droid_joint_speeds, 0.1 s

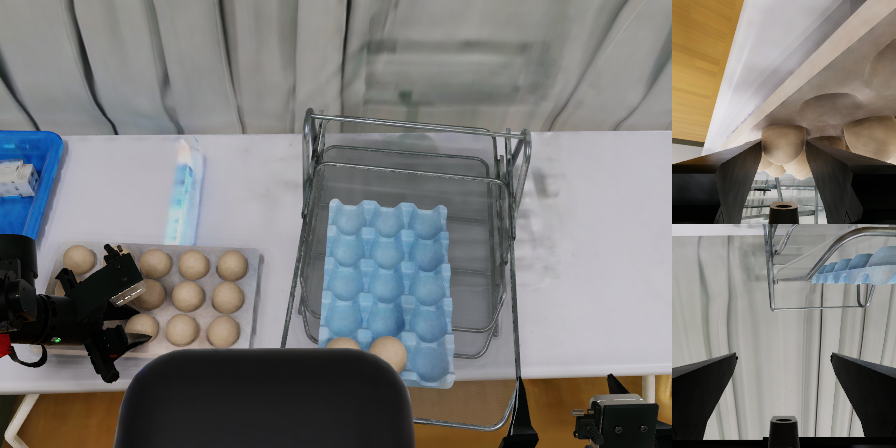R joints 2 4 1 0 1 2, 250 -247 243, 99 2 -12, -2 100 1, 86. L joints 10 125 68 -12 40 65, 429 219 43, 32 -59 -74, 87 49 -1, 40. Camera -7 -5 856, 59 -4 -80, -3 -100 3

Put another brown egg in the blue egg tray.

[0.00, 0.00, 0.00, 0.00, 0.00, 0.00, 0.00, 0.00, -0.10, 0.12, -0.27, -0.01, 0.00, 0.62]
